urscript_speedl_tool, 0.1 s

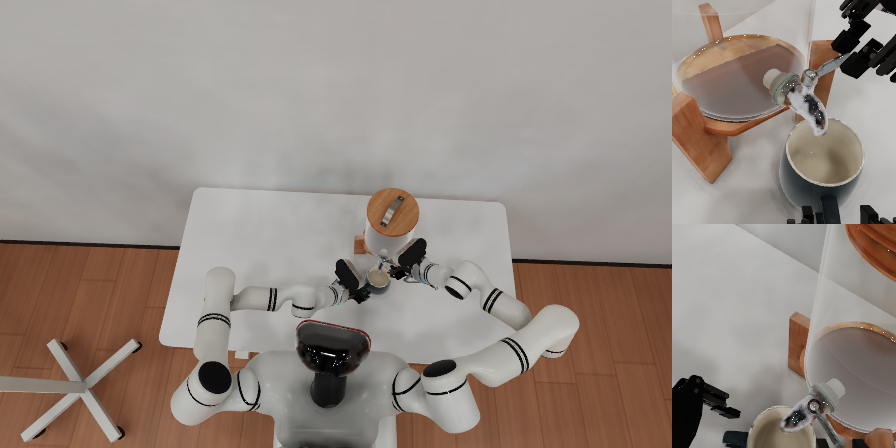R 170 1188 388, -34 85 41, 77 0 64, 24. L 61 1263 336, 50 80 33, 55 0 -83, 44. Camera 1354, -2 91 41, 100 2 0

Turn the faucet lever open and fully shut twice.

speedl(in_tool([0.000, -0.005, 0.012, 0.00, 0.00, 0.00]), a=5) # right
rq_move(156) # right
speedl(in_tool([-0.003, 0.001, -0.030, 0.00, 0.00, 0.00]), a=5) # left
rq_move(68) # left
